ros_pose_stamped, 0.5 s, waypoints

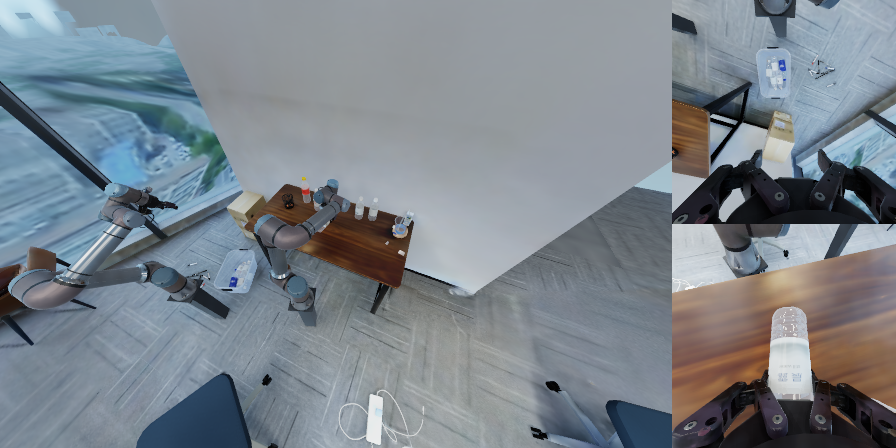R 503 -534 83, -12 13 -98, 59 81 3, 60. L 370 469 261, 48 0 -88, -2 100 -1, 87. Camera -422 -669 1125, 65 5 -76, 7 -100 0
right_pose: {position: {x: 0.5033, y: -0.5341, z: 0.0826}, orientation: {x: -0.309, y: -0.947, z: -0.044, w: 0.079}}
right_gripper: {position: 0.0603}
left_pose: {position: {x: 0.3701, y: 0.4695, z: 0.2615}, orientation: {x: -0.009, y: 0.968, z: -0.003, w: 0.249}}
left_gripper: {position: 0.0872}

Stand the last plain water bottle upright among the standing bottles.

right_pose: {position: {x: 0.5585, y: -0.5728, z: 0.1258}, orientation: {x: -0.259, y: -0.952, z: 0.007, w: -0.163}}
right_gripper: {position: 0.0202}
left_gripper: {position: 0.0874}
